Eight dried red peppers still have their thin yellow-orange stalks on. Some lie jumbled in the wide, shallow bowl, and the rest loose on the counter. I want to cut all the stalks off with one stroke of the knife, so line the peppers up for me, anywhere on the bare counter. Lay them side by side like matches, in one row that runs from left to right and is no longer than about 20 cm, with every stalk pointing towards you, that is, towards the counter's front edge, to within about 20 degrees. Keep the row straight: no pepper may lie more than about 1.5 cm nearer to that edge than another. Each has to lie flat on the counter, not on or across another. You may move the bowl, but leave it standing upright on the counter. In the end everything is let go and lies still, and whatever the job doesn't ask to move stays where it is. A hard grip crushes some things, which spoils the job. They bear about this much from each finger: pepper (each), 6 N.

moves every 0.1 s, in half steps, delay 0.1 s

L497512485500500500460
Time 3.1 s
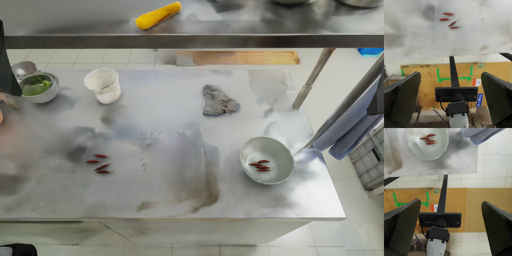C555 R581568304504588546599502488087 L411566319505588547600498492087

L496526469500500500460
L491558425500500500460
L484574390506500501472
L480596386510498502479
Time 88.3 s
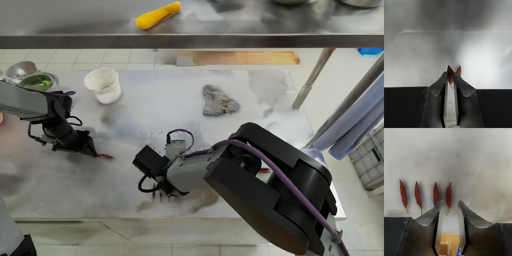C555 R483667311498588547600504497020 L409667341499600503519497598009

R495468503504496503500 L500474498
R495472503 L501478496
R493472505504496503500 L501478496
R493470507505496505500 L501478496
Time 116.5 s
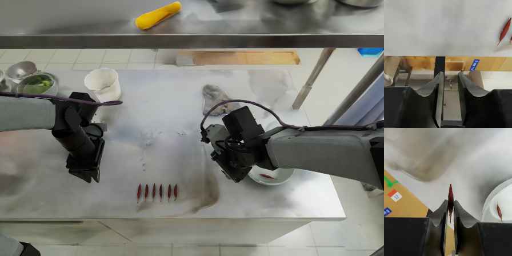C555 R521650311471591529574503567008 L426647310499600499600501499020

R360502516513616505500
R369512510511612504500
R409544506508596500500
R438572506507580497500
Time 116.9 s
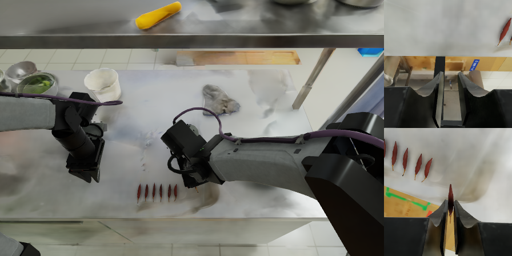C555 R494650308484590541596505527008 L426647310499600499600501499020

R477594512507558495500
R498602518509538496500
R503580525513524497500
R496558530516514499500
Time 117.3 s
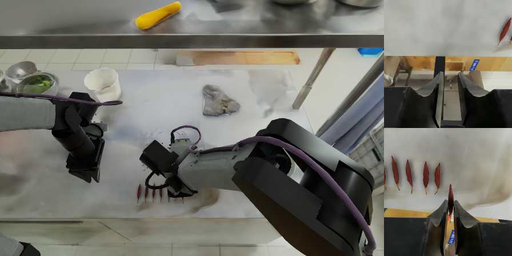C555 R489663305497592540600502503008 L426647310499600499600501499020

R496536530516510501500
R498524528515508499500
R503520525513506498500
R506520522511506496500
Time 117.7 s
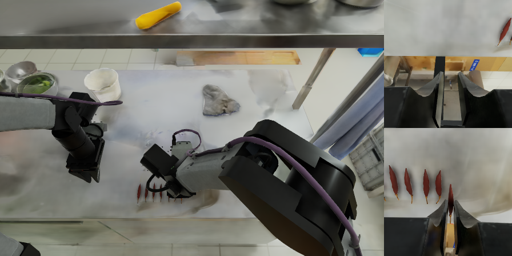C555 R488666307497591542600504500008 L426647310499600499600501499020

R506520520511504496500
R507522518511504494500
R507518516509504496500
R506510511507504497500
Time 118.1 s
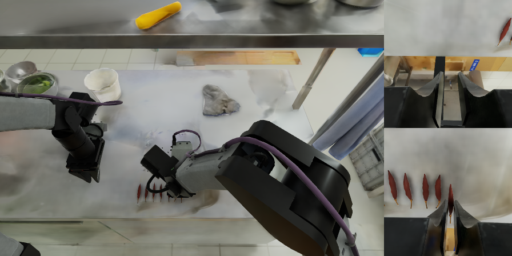C555 R488668308498590544600503499008 L426647310499600499600501499020

R502502509
hold
hold
R503502496
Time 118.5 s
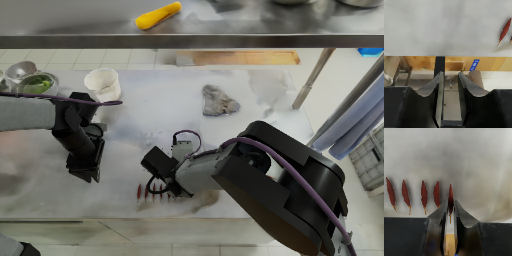C555 R488669310499588547600503497008 L426647310499600499600501499020

R503502495
R503502496
hold
hold
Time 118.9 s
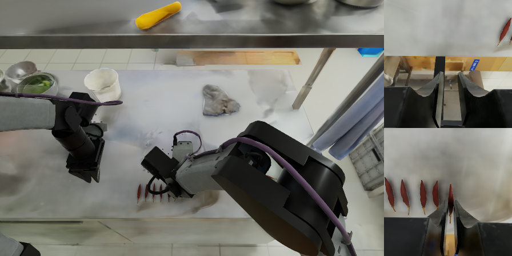C555 R489669310499588547600502497008 L426647310499600499600501499020

hold
R498504502
R499508506
R499512506498500498500
R496512507
R492508509
R489502512500500502500
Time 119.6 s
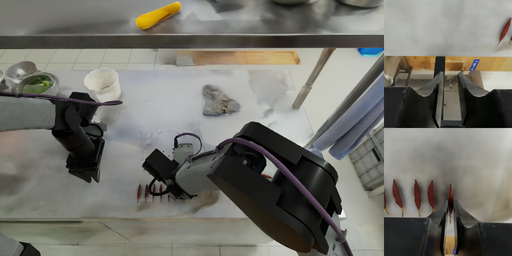C555 R490672309501589545600500497008 L426647310499600499600501499020

R487498514
R485498515
R487496514
R487496514502500502500
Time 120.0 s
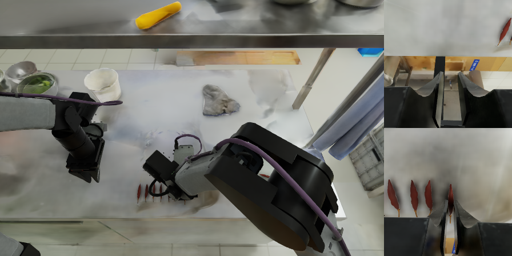C555 R490673308502589545600499497008 L426647310499600499600501499020

R487496514
R487496514
R487496514
R489496512
R492496509
R497498505
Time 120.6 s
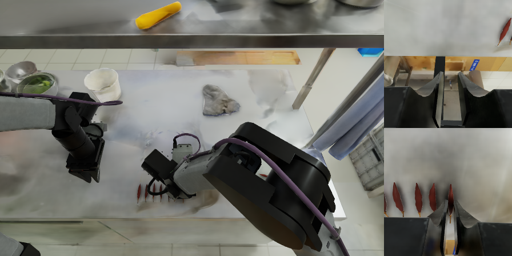C555 R489673309501589545600500497008 L426647310499600499600501499020

R499498504
hold
hold
hold
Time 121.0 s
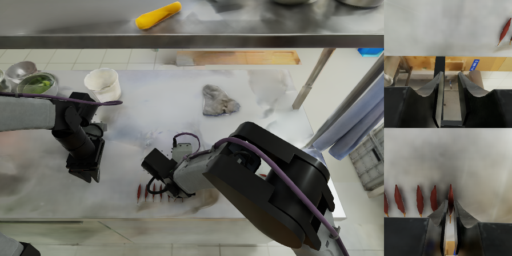C555 R489673310501589546600500497008 L426647310499600499600501499020

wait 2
R498498500500500500513
R498498500500500500513
R498498500500500500509
hold
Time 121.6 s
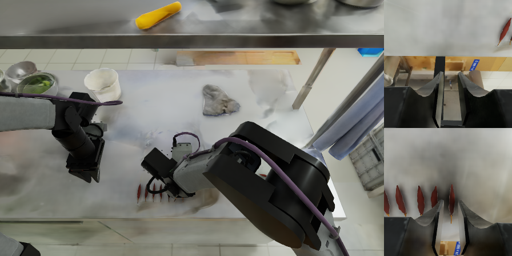C555 R488673310501589546600501497020 L426647310499600499600501499020

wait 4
R498488502
R493476505
R487444512
R482414517
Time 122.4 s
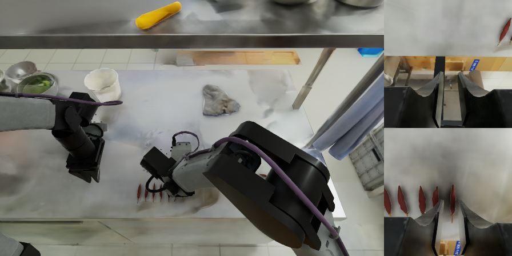C555 R488672311501589545600500497020 L426647310499600499600501499020

R503386513
R527364510
R576380507
R617410506
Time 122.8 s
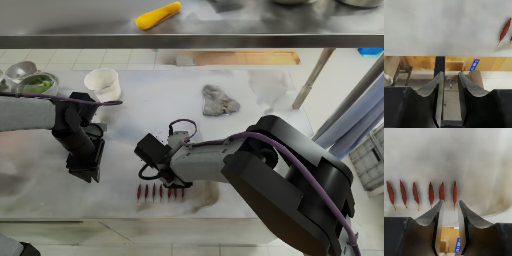C555 R487658314501588547600501496020 L426647310499600499600501499020

R660460496493488496500
R670488496491478496500
R658494504490446500500
R637486518491418504500
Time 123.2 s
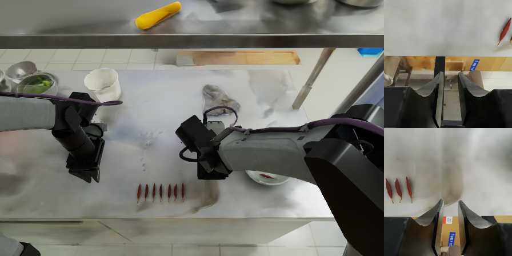C555 R515652314505591541600496495020 L426647310499600499600501499020

R621480529491382504500
R616480530489356502500
R614490521488340498500
R612496513487334495500
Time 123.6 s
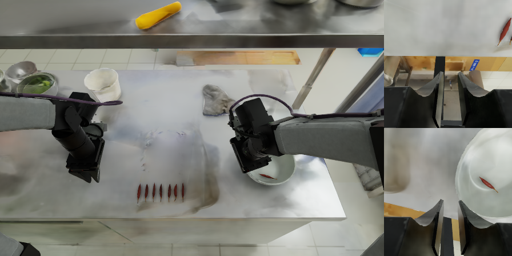C555 R541651318492594532593496536020 L426647310499600499600501499020

R592520511491350494500
R578550506491368496500
R543584488490402498500
R507594485493434505500
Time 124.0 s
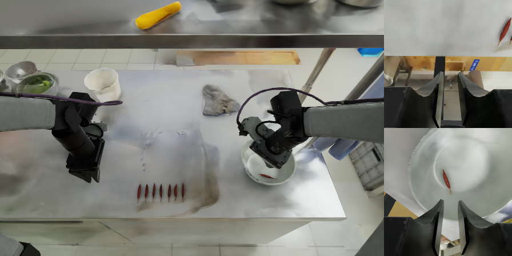C555 R560655322482597517557496582020 L426647310499600499600501499020

R487574493500460508500
R482554500504476509500
R481530502506486509500
R482516498504490509500
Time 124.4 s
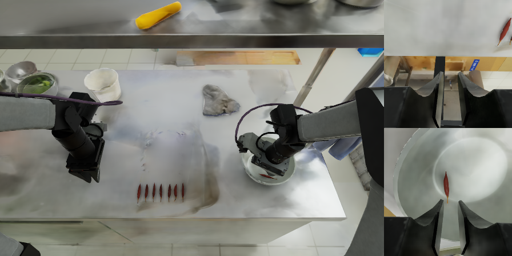C555 R562665321481598510540498592020 L426647310499600499600501499020

R483512492502492511500
R482512488500494510500
R483512484498494510500
R481512482498494510500
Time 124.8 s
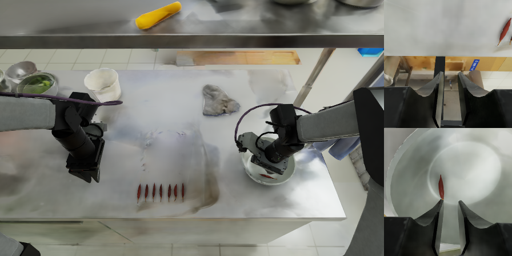C555 R562666323480597513539496592020 L426647310499600499600501499020

R485510485496496507500
R489506492499496506500
R494502499
hold
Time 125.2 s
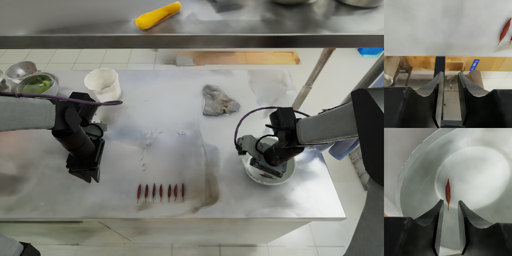C555 R560667321477597511537498593020 L426647310499600499600501499020

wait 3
R498502500
R496508501498500500500
R494512499496500499500
R494514499
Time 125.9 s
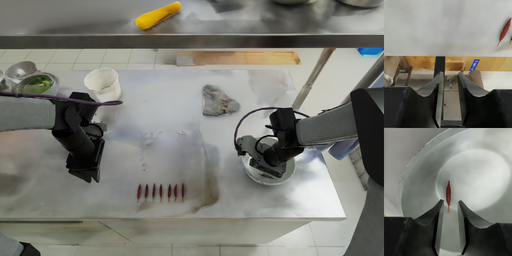C555 R560668320476597511536499593020 L426647310499600499600501499020

R496510501
R499506506498500500500
R500502508
R498500508
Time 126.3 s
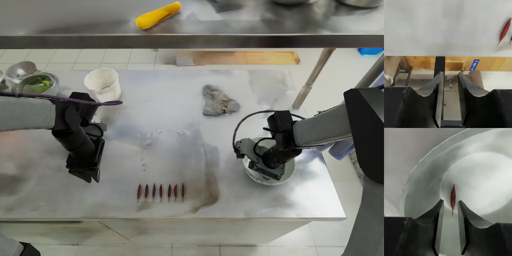C555 R559670319476597508536501593020 L426647310499600499600501499020

R500496512
R500494512
R500494512
R500494510
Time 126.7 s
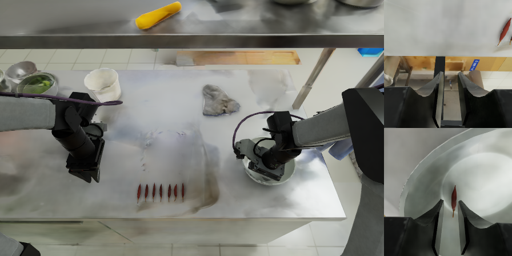C555 R559671319476597508536501593020 L426647310499600499600501499020

R499496506
hold
R501502494
R500502492
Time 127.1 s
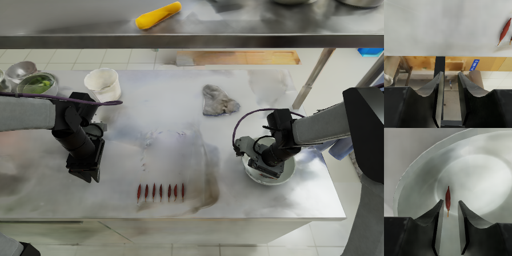C555 R559670321476597509536500593020 L426647310499600499600501499020

R501502494
R501500496
hold
hold
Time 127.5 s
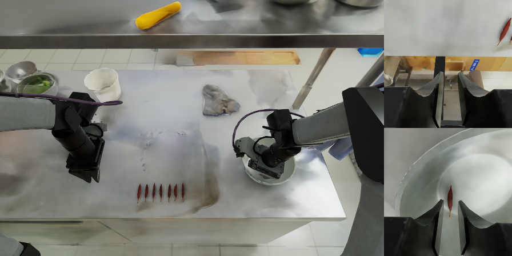C555 R559670320476597508536501593020 L426647310499600499600501499020

R500502500
R500506502
R500508502
R499510504
R499508506500500498500
R500506510
R500504512
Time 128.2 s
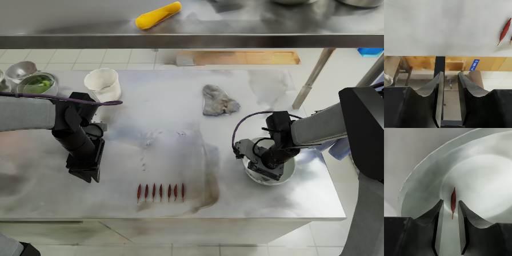C555 R559672319476597506535503593020 L426647310499600499600501499020

R502504511
R502502509502502498500
R503502507
R502502509
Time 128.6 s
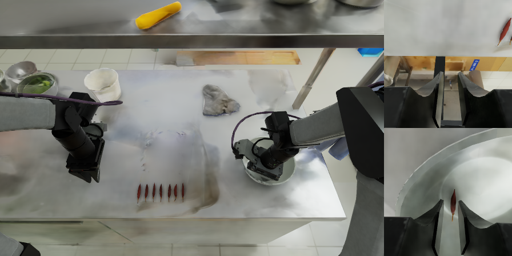C555 R559672319476597506535503594020 L426647310499600499600501499020

R502502509
R502502509
R502502509
R503502507
R503502507
R503500507
R503500505
R503500505
hold
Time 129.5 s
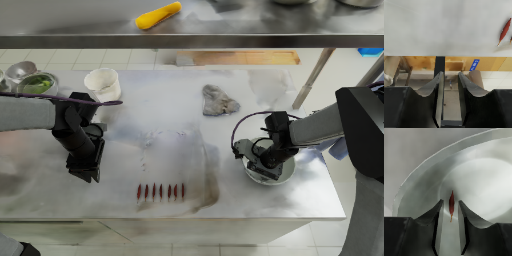C555 R559673320476597506536503593020 L426647310499600499600501499020

hold
hold
R502498500498500500487
R502498500498500500487
